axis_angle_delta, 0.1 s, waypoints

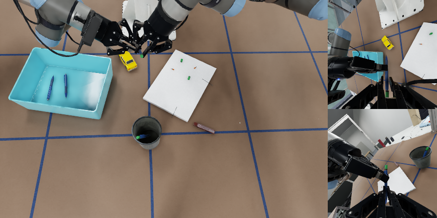R 361 -45 227, 21 85 -49, 55 -52 -66, 9. L 393 -31 250, 7 -51 -86, 21 85 -49, 24. Camera 847 -9 802, -41 7 -91, 6 100 5

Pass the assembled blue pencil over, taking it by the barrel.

right position: 0.0 0.0 0.0; rotation: -0.65 -0.69 0.30 0.3; gripper: 0.0
left position: 0.2 0.1 0.0; rotation: -0.13 -0.55 0.83 0.7
